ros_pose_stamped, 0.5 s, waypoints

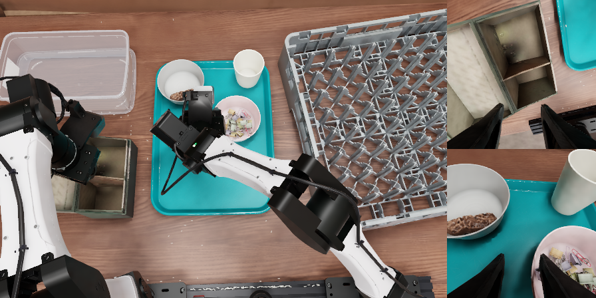R 426 94 61, 76 -15 -63, -8 -99 14, 38. L 257 341 189, 0 0 -100, -33 -95 0, 41. Camera 61 61 906, 30 0 -95, -3 -100 -1
right_pose: {position: {x: 0.4264, y: 0.0937, z: 0.0610}, orientation: {x: 0.902, y: -0.008, z: 0.424, w: 0.080}}
right_gripper: {position: 0.0380}
left_pose: {position: {x: 0.2574, y: 0.3412, z: 0.1888}, orientation: {x: 0.986, y: -0.166, z: -0.002, w: 0.001}}
left_gripper: {position: 0.0409}

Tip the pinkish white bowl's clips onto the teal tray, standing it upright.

right_pose: {position: {x: 0.4257, y: 0.0838, z: 0.0474}, orientation: {x: 0.908, y: -0.002, z: 0.410, w: 0.087}}
right_gripper: {position: 0.0382}
left_gripper: {position: 0.0399}
